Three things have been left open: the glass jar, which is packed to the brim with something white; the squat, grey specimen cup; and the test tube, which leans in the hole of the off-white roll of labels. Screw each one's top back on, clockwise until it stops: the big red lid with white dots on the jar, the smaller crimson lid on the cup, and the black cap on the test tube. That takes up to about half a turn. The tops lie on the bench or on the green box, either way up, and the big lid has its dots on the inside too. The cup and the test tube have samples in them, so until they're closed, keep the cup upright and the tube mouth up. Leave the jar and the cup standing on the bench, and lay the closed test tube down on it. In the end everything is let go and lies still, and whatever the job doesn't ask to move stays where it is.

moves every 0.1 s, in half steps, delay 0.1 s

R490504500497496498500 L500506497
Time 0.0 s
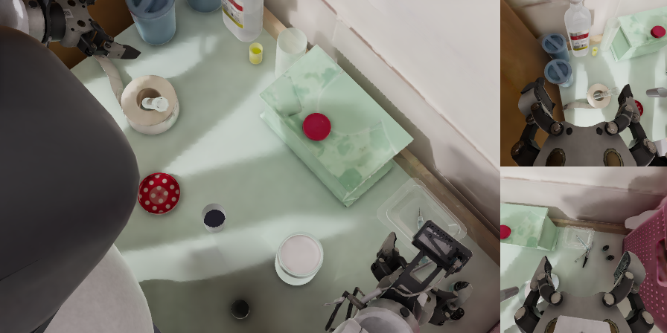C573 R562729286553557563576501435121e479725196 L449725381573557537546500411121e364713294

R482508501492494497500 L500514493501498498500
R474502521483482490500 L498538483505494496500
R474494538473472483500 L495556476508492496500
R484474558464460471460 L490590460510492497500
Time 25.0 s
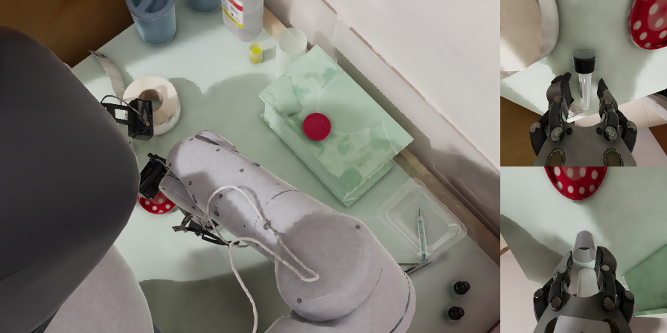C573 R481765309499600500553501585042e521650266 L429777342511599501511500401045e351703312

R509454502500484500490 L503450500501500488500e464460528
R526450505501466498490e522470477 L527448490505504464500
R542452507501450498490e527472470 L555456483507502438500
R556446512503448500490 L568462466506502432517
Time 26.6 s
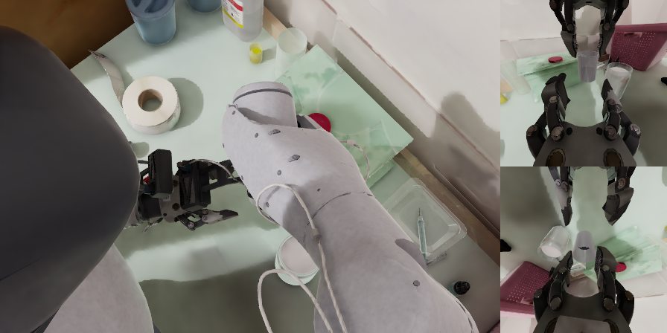C573 R503737314498600499490501599042e527630254 L494746314599487509510500400061e364713291

R503500502e478478509 L524502501
Re478478509 L510500500
R507498500
hold
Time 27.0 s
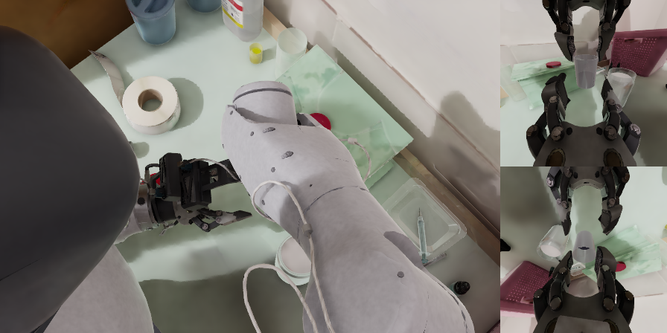C573 R503737314499600499490501599042e525628255 L498746314598482510510500401061e370716291

hold
hold
hold
hold
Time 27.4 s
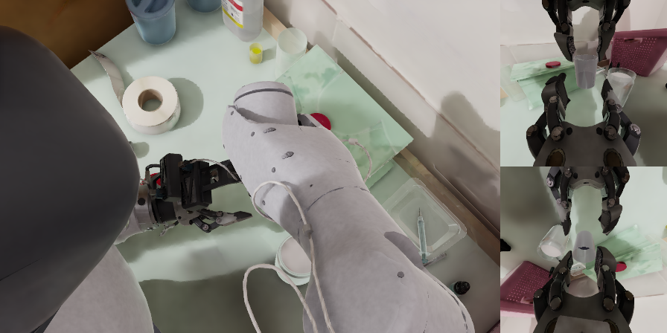C573 R503737314499600499490501599042e525627255 L498746314598483510510500401061e370716291

hold
hold
hold
L508502499
L518506499
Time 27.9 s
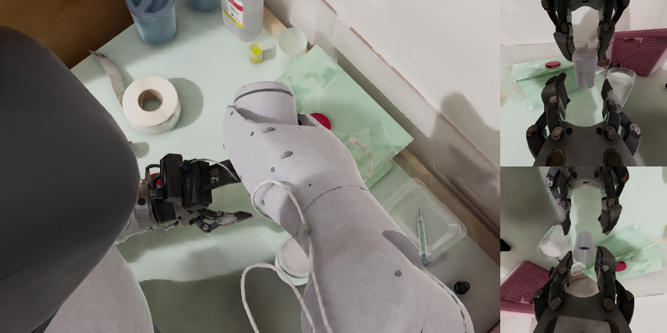C573 R503737314499600499490501599042e524627255 L499746314598483510510500401061e371716291

L533502502
L542500504
L532496504
L516498502
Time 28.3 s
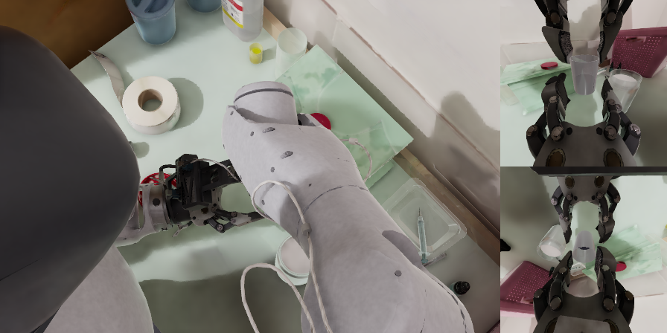C573 R503737314499600499490501599042e524627255 L505747314598483510510500401061e375718292

L506500502500500500460
L503498500500500500460
L500498500500500500460
L500498500500500500460
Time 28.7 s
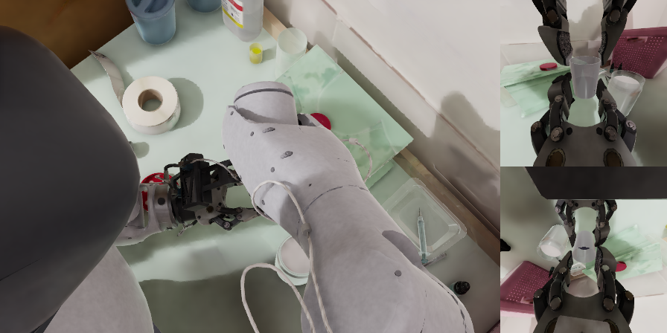C573 R503737314499600499490501599042e524627255 L506747315598483510510500401042e377718292

L500498500500500500460
L500498500498500499460
R500500500500500500517
R498500499500500500517
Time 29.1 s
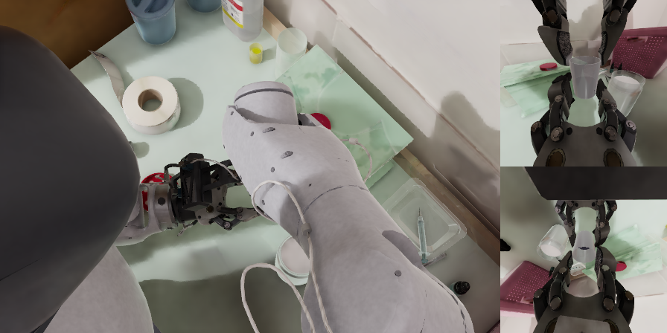C573 R503737314499600499490501599042e524627256 L506747315598483510510500401042e377718292

R500496500500500500515
R500492500e480478507
R502476501499494502500e476466502
R509460504500490497500
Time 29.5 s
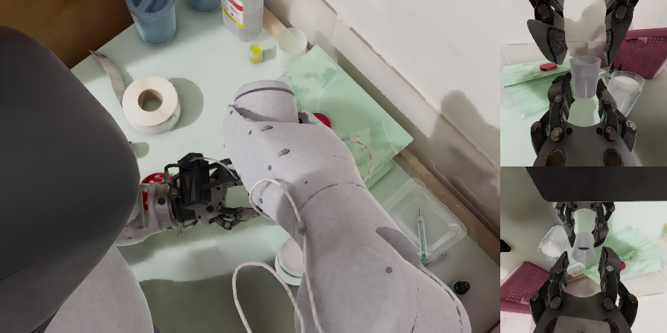C573 R503736314498600499489500599058e523626256 L506747315598483510510499401042e377718292

R539490534500478497505
R559524564500466500505
R573542587499474504500e495580546
R575542601499480504500e458578566
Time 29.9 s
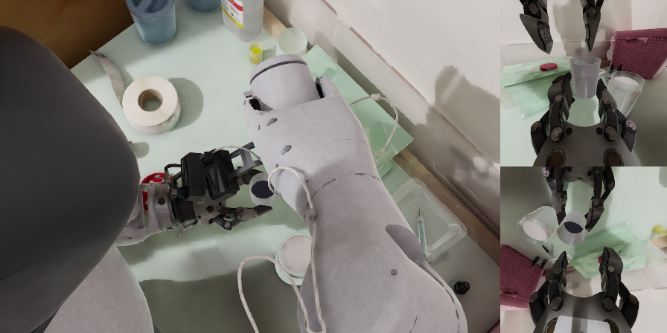C573 R512735323499600499470501595063e523631259 L506747315598483510510499401042e377718292

R575526601500488497500
R562516591
R531522555
R509532522501504498500
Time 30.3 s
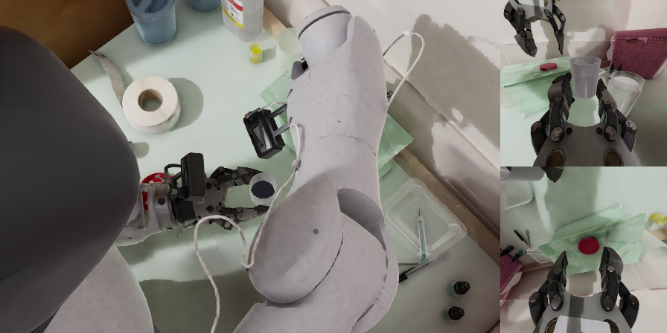C573 R526739341499600499464501593063e514645270 L506747315598483510510499401042e377718292

R499524502
R501510498
hold
hold
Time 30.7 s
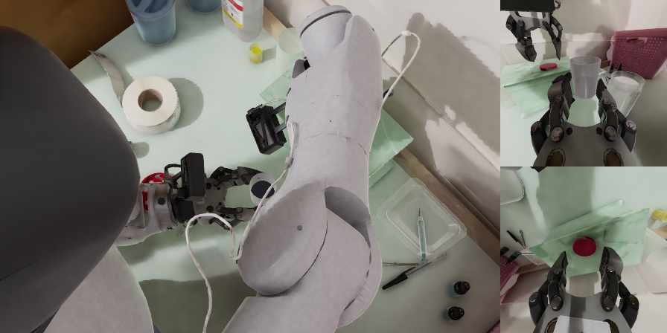C573 R526742343499600499465500594063e512650272 L506747315598483510510499401042e377718292

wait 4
R499508502
R500518503
R499522502
R497522500
R497514500500498500460
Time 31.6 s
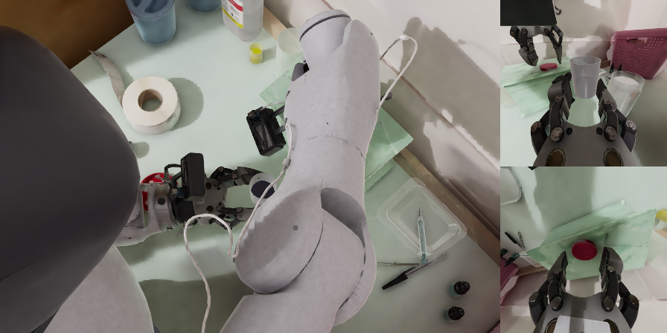C573 R526746343499600499466501594063e511652273 L506747315598483510510499401042e377718292

R500506500500498500460
R497504500500498500460
R497504498500498500460
R497504498500498500460
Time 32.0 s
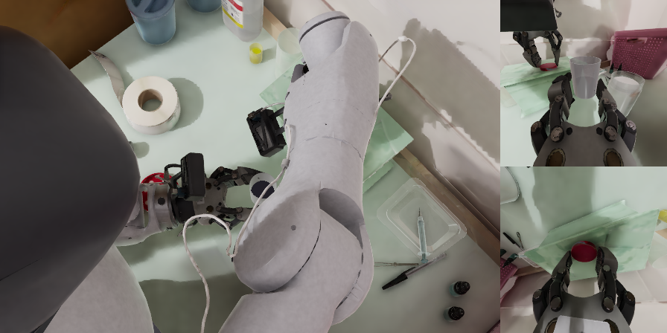C573 R527746343500600499465501594046e510653273 L506747315598483510510499401042e377718292

R497504498499500502460
R497504498
R497504498
R497504498
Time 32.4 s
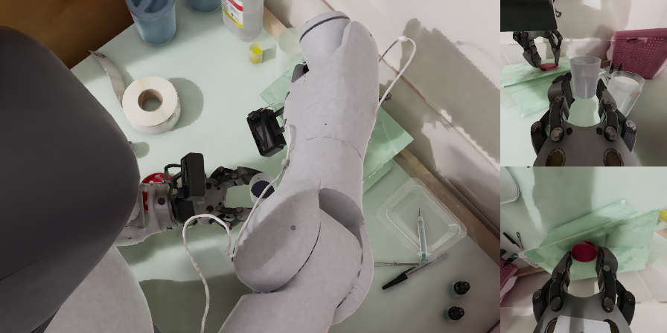C573 R527746343499600499465501594046e510653273 L506747315598483510510499401042e377718292

R497504498
R497504498
R497504498
R497504498
R497504498
R497504498
R497490498
R498478499
R496468492500476500490
R495466486501452498490
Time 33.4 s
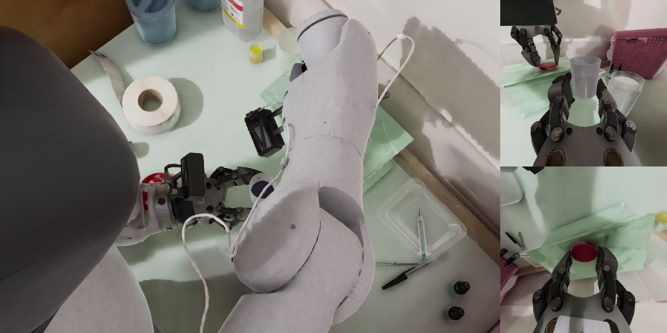C573 R525745343499600498461501592046e511650272 L506747315598483510510499401042e377718292

R486468465502432497490
R477468450502418497490
R462462434500416497490
R452458427498418499490e524416451
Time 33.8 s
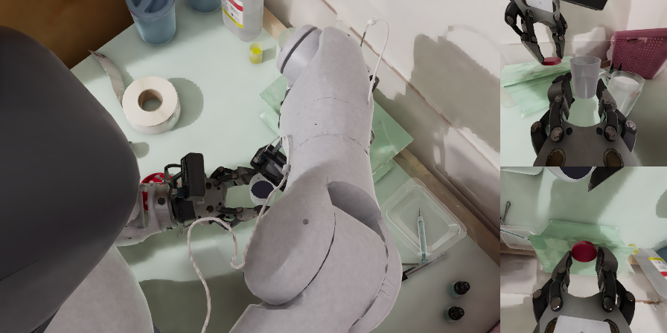C573 R521740336501600500420500560046e514636268 L506747315598483510510499401042e377718292

R443452423500426500490e523422445
R433450423500434503490
R440456433499448502490
R440468433494458501490 L499500504
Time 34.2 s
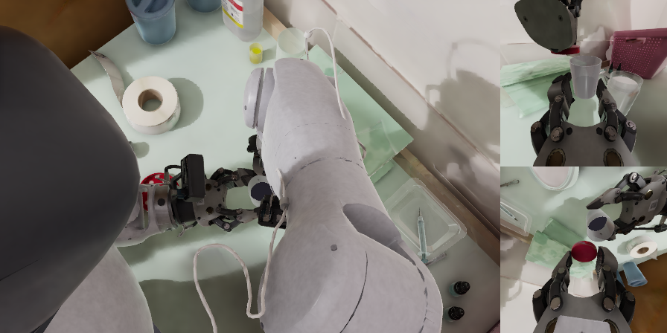C573 R509732321501600500401501511046e516621259 L506747314598483510510499400042e377718292

R472490467498476499490 L501498498
R488510489500490500490e510506497
R498512499e513514500
R497504500
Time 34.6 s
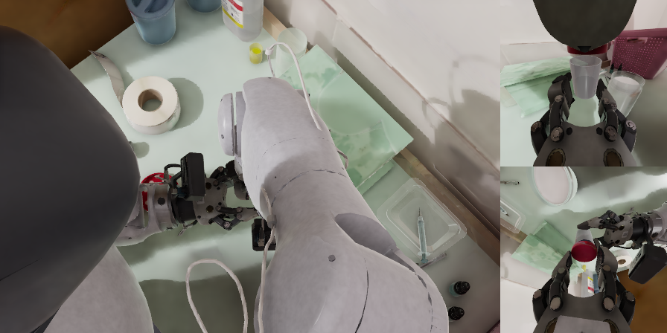C573 R503731315501600498400501495046e515616256 L506747315598483510510499401042e377718292

hold
R503496502
R503496502
R503496502
R500498503
R500498503
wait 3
R503504502
R505508504
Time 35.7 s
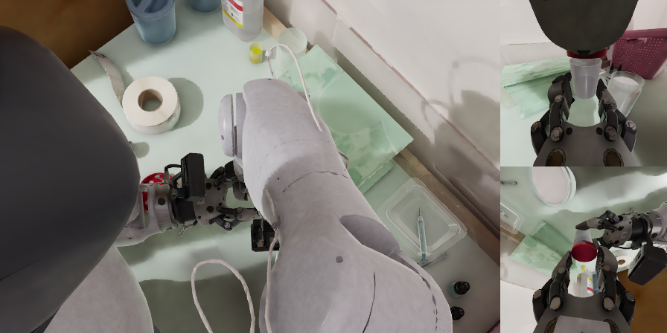C573 R503731315501600499400501495046e516617256 L506747314598483510510499401042e377718292

R503518500
R500524497
R500520497500502500490
R498514499500504500490
